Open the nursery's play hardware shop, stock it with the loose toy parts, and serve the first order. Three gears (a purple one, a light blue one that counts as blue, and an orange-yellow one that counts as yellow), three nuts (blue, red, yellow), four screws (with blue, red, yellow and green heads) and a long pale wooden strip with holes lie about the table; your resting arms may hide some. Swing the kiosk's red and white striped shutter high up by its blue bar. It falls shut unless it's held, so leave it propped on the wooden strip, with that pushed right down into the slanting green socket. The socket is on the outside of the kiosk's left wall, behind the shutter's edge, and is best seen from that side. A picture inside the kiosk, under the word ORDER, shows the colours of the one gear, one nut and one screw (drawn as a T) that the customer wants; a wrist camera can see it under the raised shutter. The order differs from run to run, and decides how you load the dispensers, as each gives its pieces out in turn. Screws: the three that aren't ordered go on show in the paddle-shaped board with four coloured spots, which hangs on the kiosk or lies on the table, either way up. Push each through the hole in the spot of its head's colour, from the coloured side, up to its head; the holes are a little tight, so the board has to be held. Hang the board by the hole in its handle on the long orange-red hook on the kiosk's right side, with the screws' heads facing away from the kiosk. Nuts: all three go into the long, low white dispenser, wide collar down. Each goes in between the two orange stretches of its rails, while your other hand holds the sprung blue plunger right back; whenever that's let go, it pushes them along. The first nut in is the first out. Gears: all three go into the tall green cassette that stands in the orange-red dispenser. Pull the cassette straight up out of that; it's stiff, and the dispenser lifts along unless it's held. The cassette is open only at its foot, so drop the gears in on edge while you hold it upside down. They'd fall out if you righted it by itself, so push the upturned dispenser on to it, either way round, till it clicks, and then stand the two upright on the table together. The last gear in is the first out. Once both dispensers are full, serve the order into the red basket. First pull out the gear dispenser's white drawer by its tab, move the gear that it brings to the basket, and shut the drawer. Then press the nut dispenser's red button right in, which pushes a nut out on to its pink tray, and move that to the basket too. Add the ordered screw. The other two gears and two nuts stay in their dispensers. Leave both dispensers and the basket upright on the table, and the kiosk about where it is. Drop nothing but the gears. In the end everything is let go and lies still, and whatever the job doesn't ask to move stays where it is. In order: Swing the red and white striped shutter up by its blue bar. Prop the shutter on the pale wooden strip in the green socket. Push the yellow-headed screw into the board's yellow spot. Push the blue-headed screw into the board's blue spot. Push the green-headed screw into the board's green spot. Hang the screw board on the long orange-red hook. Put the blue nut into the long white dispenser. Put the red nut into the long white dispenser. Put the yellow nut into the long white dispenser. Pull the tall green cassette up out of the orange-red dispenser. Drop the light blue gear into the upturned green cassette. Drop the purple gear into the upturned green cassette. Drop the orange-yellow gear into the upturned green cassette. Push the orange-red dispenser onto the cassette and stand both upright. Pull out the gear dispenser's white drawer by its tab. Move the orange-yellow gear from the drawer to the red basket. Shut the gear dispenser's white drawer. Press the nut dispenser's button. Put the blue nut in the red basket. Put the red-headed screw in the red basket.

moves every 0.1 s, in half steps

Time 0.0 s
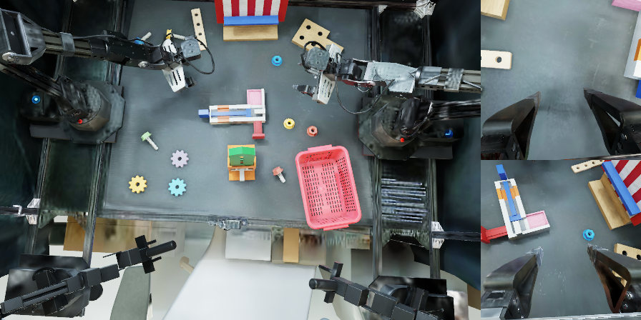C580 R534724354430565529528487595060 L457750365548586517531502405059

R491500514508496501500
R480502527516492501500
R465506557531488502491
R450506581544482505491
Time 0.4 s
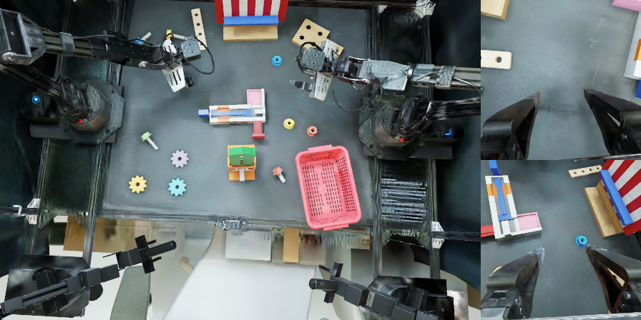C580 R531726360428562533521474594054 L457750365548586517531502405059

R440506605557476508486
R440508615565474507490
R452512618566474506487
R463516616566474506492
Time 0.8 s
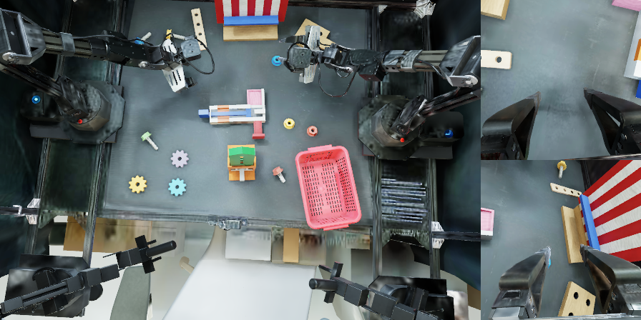C580 R523730377422549540506443582039 L457750365548586517531502405059

R477520608567476508492
R489524604569478509495
R497522588560484511500
R501518576551488510500
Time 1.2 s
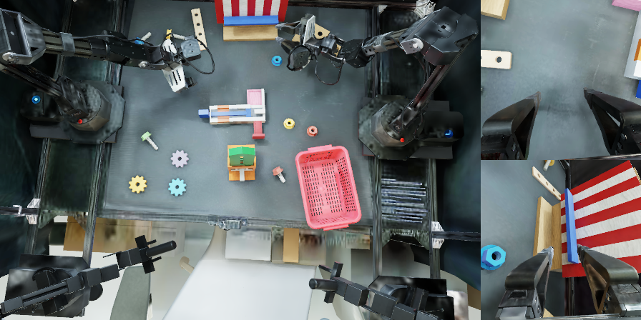C580 R522736395415531544497415553031 L457750365548586517531502405059

R493512552533492508500
R485506538520496508500
R482500523511498505500
R482494513505500504500
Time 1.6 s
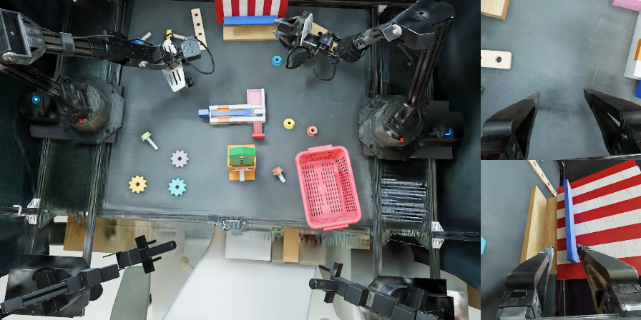C580 R520740402413522545497408539031 L457750365548586517531502405059

R489488508
R491488501
R493488500
R494488499
R492488499
R492486499
R494488499
R492486499
R493486500
R492486499
R494488499
R493486497
R494488499
R494486499
R494486499
R494488499
R494488499
R494488499
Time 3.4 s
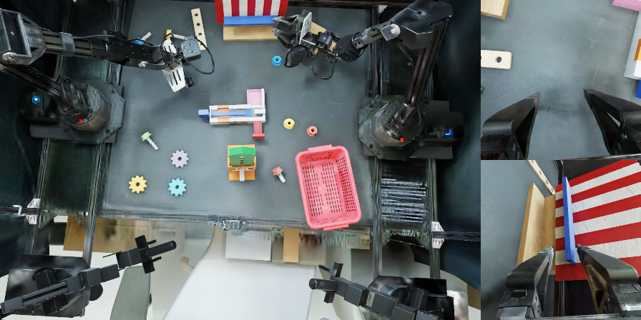C580 R520739403414521546497408538031 L457750365548586517531502405059

R496490498
R496492498
R499496498
hold
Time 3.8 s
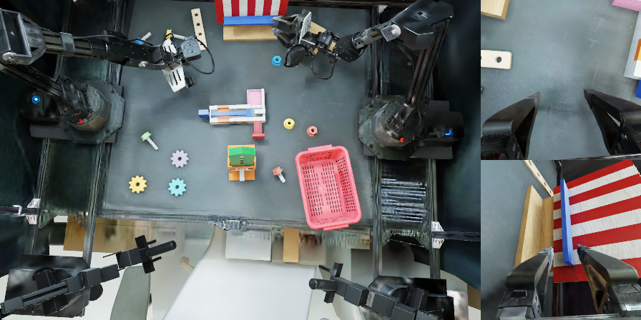C580 R519738403413520545498407538031 L457750365548586517531502405059

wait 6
R498504501
R493506500
R486508505
R479514508
R476518508
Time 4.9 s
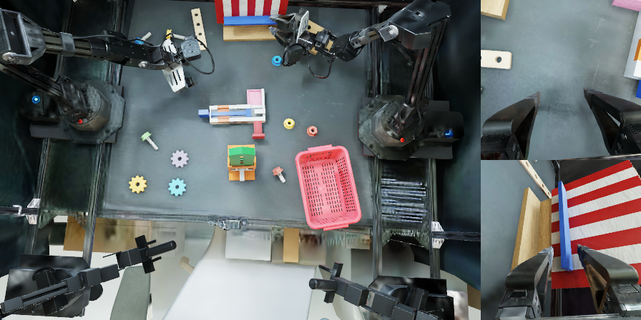C580 R517738404413519545499407537031 L457750365548586517531502405059

R477516509500498500500
R483514507
R487512507
R491508501
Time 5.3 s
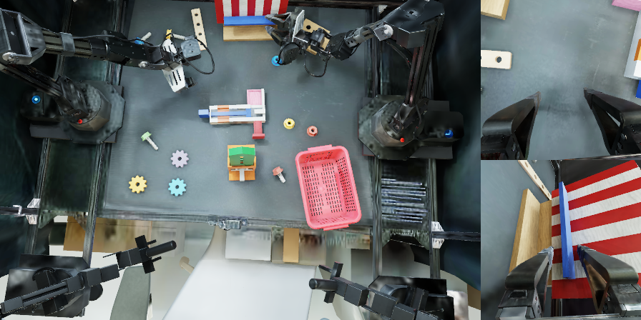C580 R514739406413519545499407537031 L457750365548586517531502405059

R497510500
R500510500
R500510500
R500504500
R498500501
R498498501499500498469
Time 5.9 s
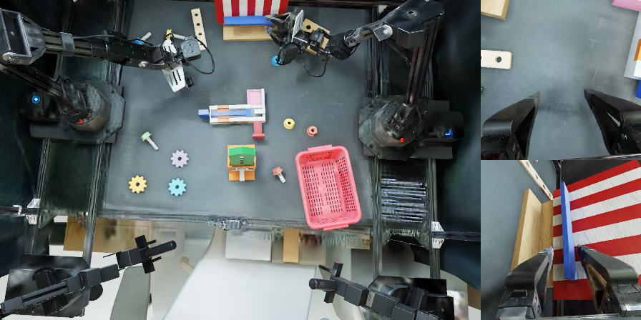C580 R514740406413520545499407538025 L457750365548586517531502405059

R498496501500500500469
R498496501500500500483
R500504500500500500489
R500502500500500500489
R500504500500500500489
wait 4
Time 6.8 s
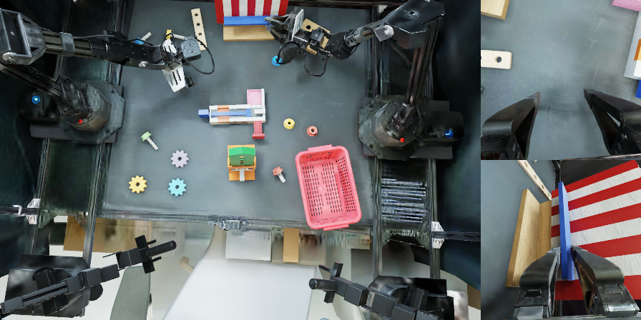C580 R514739406413519545499407537012 L457750365548586517531502405059

R500500490496500501490
R500496483492500499490
R500490463482500499490
R500486446474500499490
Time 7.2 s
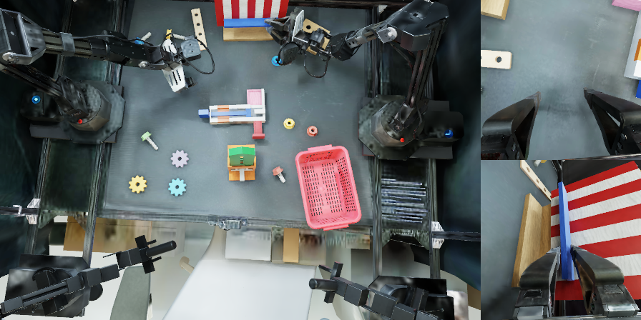C580 R514738403413522544499410543012 L457750365548586517531502405059

R500476436470500500490
R500468431469498498490
R501460433467498499490
R499454434467498499491
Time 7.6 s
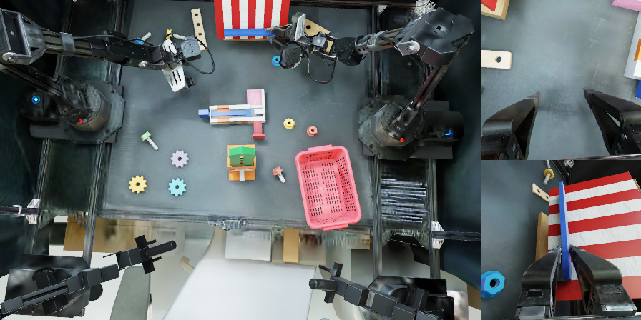C580 R514733392413531539499421561010 L457750365548586517531502405059

R499448441467498499491
R500448446466496497492
R497450455467496499492
R500456466469496498493
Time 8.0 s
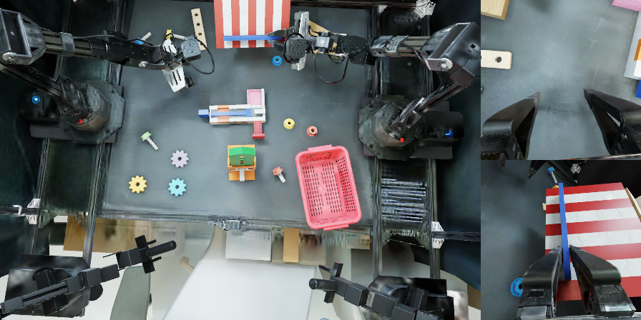C580 R514725384413538531499435576009 L457750365548586517531502405059

R500462476472496496493
R499466481474496494493
R498468484474496494493
R498466487474496494493
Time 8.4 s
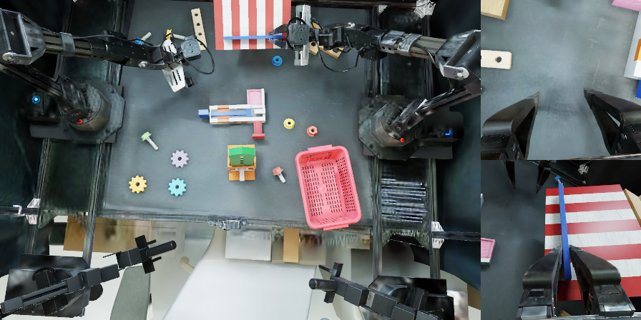C580 R514718380413544521499455589008 L457750365548586517531502405059

R497464490472496496493
R497460490469496498493
R497454492463496497493
R498448494456496497493
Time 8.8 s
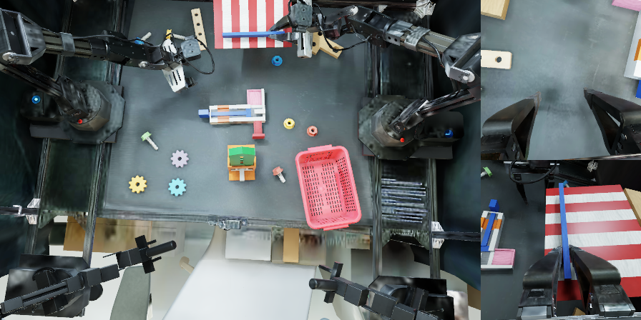C580 R514710379413548510499478597008 L457750365548586517531502405059

R498444501452496495493
R498440504449496495493
R497442510448496496493
R498442514448498496493
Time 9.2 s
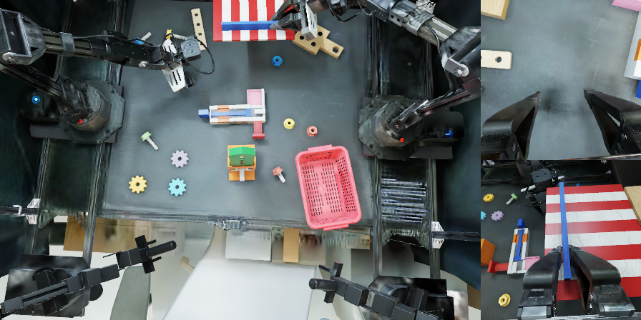C580 R514700379414551493498511599008 L457750365548586517531502405059

R498442521446498497493
R497442527446498497493
R498446531444498498493
R497446537444498498493
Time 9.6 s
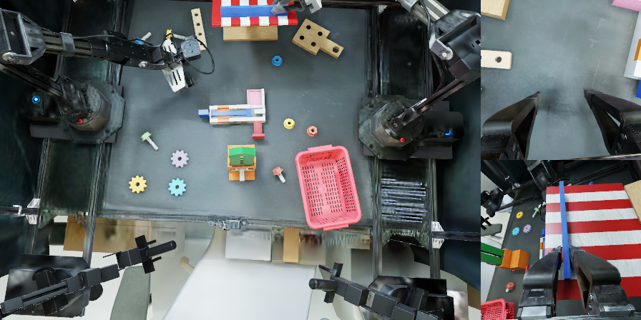C580 R514690384415547475498544590008 L457750365548586517531502405059

R496448542446500500493
R497452547444500501493
R497458547448500500493
R498462548451500501493
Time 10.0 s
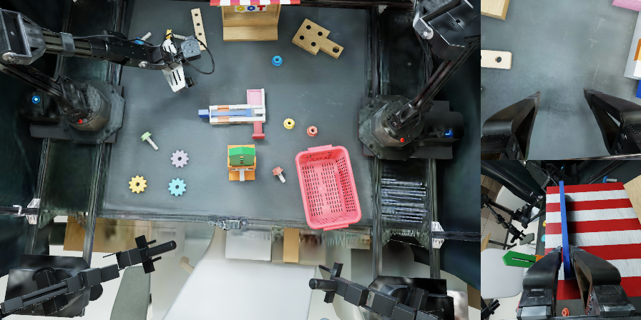C580 R514683391416537461499571570008 L457750365548586517531502405059

R498472538463500500493
R500482530476500500493
R499490518487500502493
R498494511
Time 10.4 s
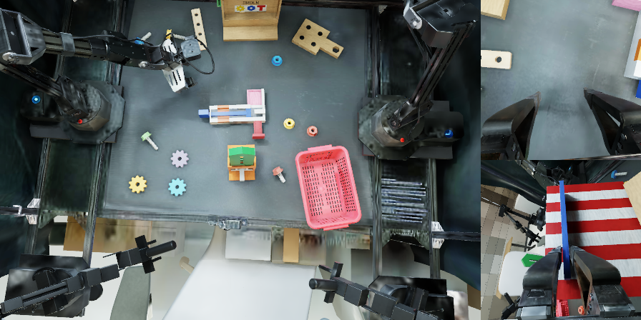C580 R514680394416531455499581559008 L457750365548586517531502405059

R497496507
R499496506
R499498506
R499498506
R497498507
R497496507
R497498507
R497498507
R497498507
R499498506
R499498506
R498498504
R496498505 L492500499497492502500
R497498507 L480502497492484503500
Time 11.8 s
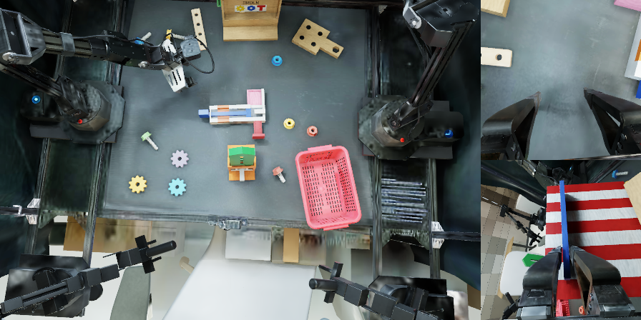C580 R514680394416531455498581558008 L456750365546587517534500406059

R498496504 L467500499487468507500
R498498504 L457498502485454511500
R498498504 L468496523485440513493
R498498504 L487490539488434514493
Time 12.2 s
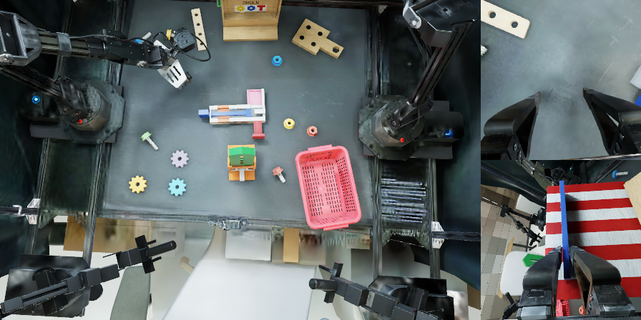C580 R514680394416530455498581558008 L451750366537591520558495419057

R498498504 L515486565493430510493
R498498504 L533486583495426511500
R497498502 L538486596501424509495
R498498504 L537486599503424508500
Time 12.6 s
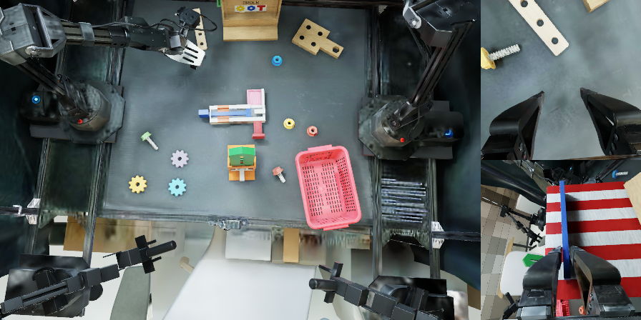C580 R514680394416530455498581558008 L455749378519594529589496454049

R498498504 L533486600508426504500
R498498504 L528486603511424505500
R498498504 L518494593512434503500
R498498504 L514500584514442502500
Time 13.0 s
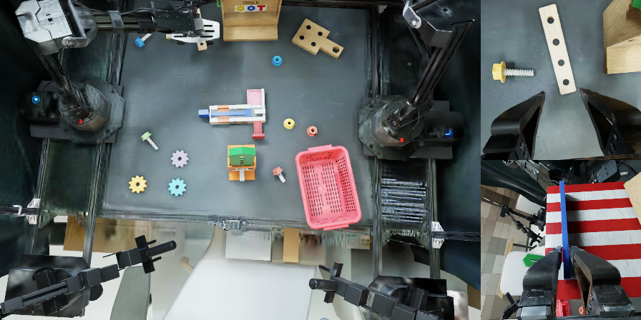C580 R514680394416530455498581558008 L461749396499592539600499503048

R500498503 L506512563511462502500
R498498504 L501518546508476501500
L497518527506488501500
R497498502 L497514517503494500500
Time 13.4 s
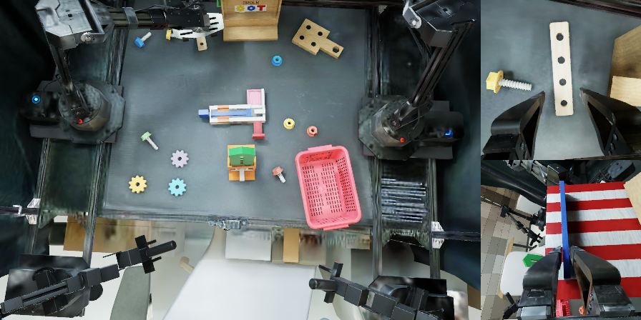C580 R514680394416530455498581558008 L461753402492591541598500518048

R497496502 L500504510
R498498504 L500496510
L501492509
L500490507
L501490509
R500498503 L500490507
L500490507
L499492506
L499492508
L499492508
L497492507
L500490507
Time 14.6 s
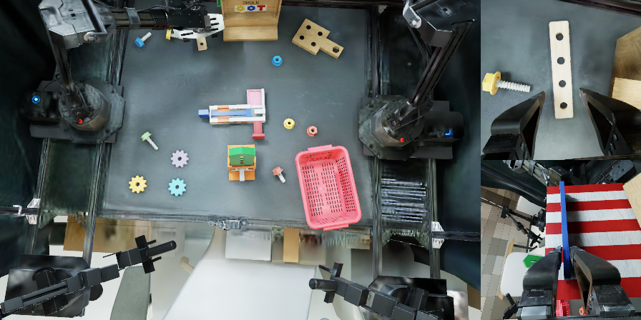C580 R514680395416530456498582558008 L461754403492591541598501518048

L500490507
L499490508
L499490508
L499490508
L500490507
L500490507
L500490507
L498494504
L500492503
L500494503
L500492503
L500494503
L500492503
L498496504
L495502504
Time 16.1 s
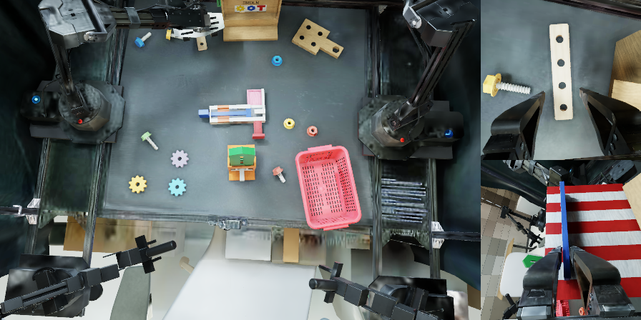C580 R514680395415530456498581558008 L461754403492591542598500518048

L492514503
L490524503
L490530500
L488534501
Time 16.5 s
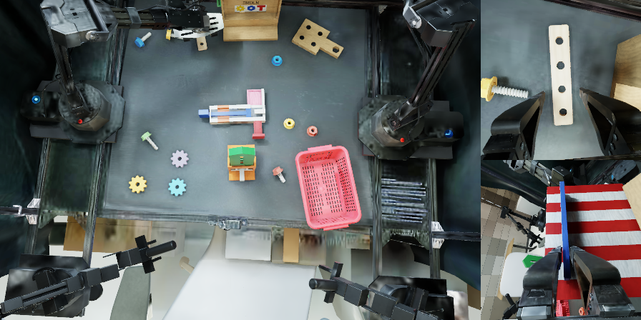C580 R514680395415530456498581558008 L461756404493590542598499519048

L490532500
L490526497
L490522497
L490518497
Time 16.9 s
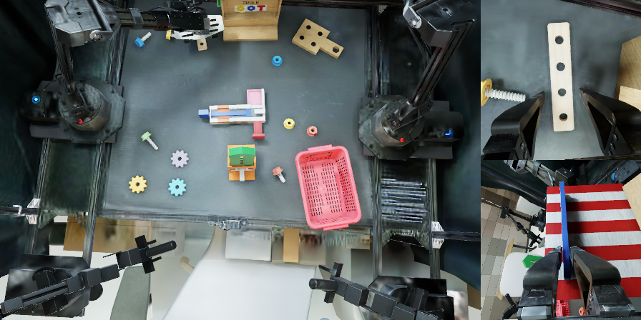C580 R514680395415530456498581558008 L461759405494590543598498518048

L489516495
L490516493
L490516493
L490516493
L493510493
L498504494
L496504495498500504469
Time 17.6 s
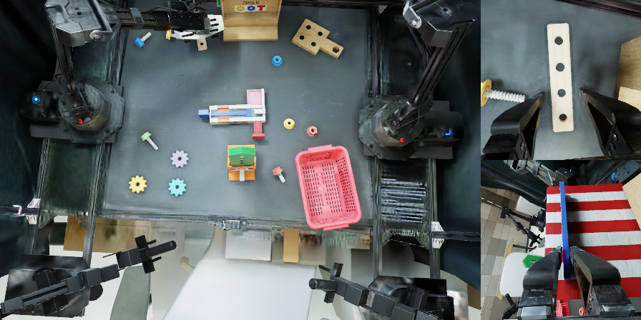C580 R514680395415530456498581558008 L461759405494590543598498518048

L496504495500500503469
L499504496498500501481
L501504494498500501488
L499504496498500501488
L499504496498502501488
L499504496
L499504496
L501504494
L499504496
L499504496
L499504496
L499496496
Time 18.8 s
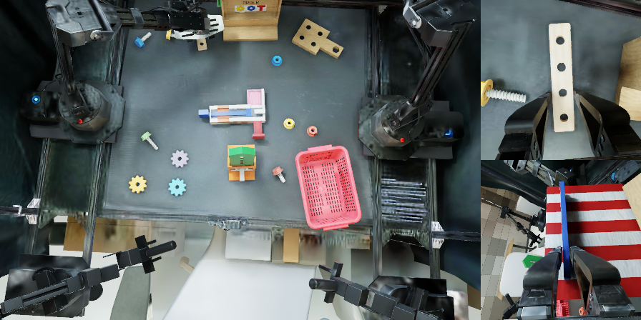C580 R514680395415530456498581558008 L461759405493590543598499519029

L499486496
L496466495498498501490
L494448495
L484436485496488498490
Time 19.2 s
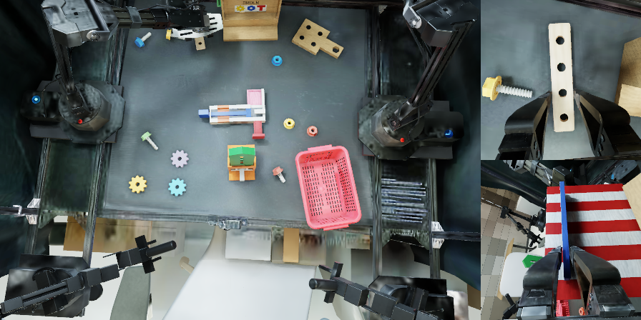C580 R514680395415530456498581558008 L459755404490591540598501520029

L472436476493478497490
L459444468485462496490
L450452462480448492490
L453454462475438489490
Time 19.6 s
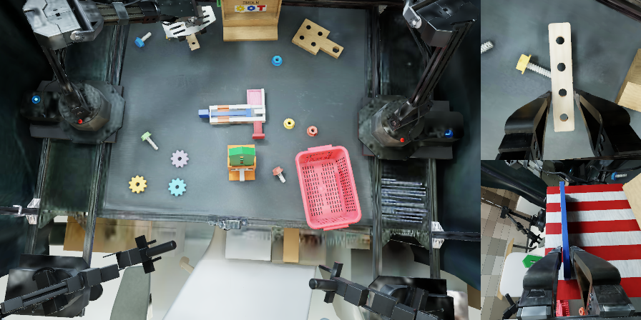C580 R514680395415530456498581558008 L454748399485594531592502538029

L457452462472432486490
L470452455468432486490
L481446450467434485490
L498448430459438485490
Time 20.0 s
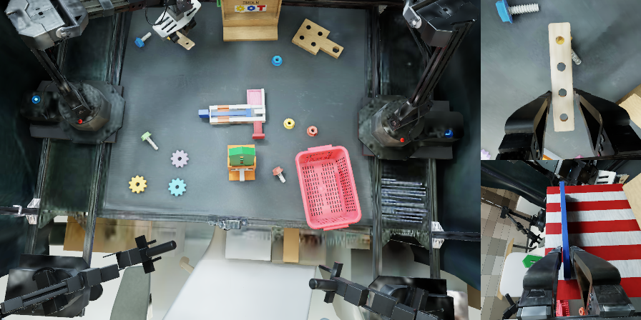C580 R514680395415530456498581558008 L448741391484599506570507571029

L509448414452442485490
L527448401446448487490
L535448395443450489490
L537456404443452492490
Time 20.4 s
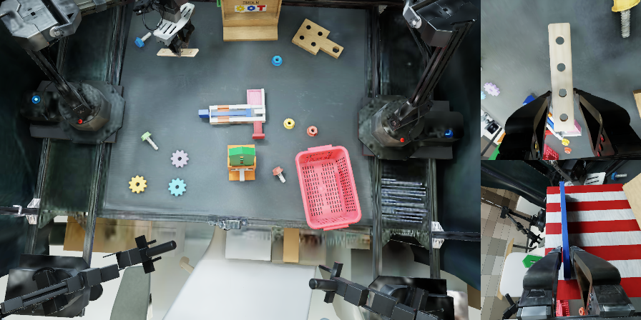C580 R514680395415530456498581558008 L452732373496594467541531586029

L537464414440450496490
L534476438440448499490
L531488450439446505490
L529490464439446507490
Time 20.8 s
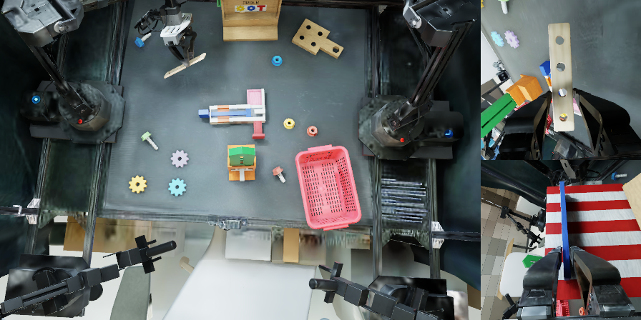C580 R514680395415530456498581558008 L458728363512578439515559579029

L532484469439448507490
L534478483437448506490
L537474490437448506490
L536468506436446507490
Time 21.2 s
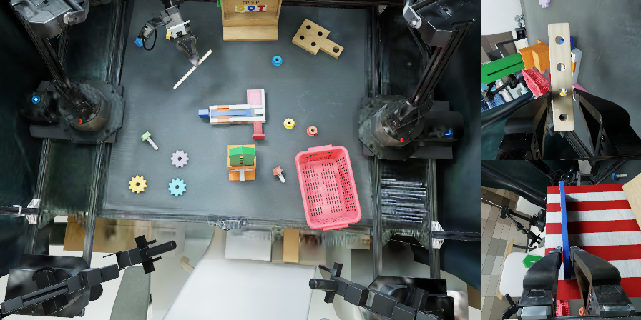C580 R514680395415530456498581558008 L464725361530558424494581559029

L538466515435448505490
L536464529435450503490
L537462537435450503490
L532462551434450501490
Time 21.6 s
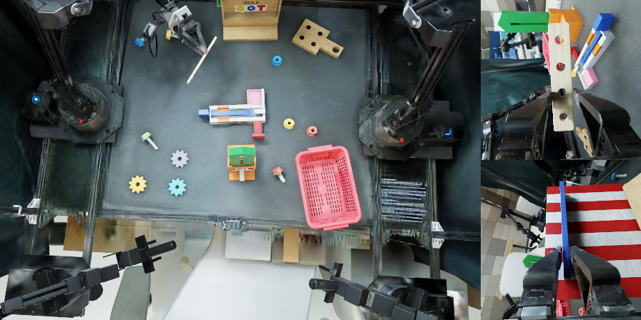C580 R514680395415530456498581558008 L471719367556526421479596517029

L527464562434450501490
L521464576432450498490
L517464584433450497490
L506468597434450494490
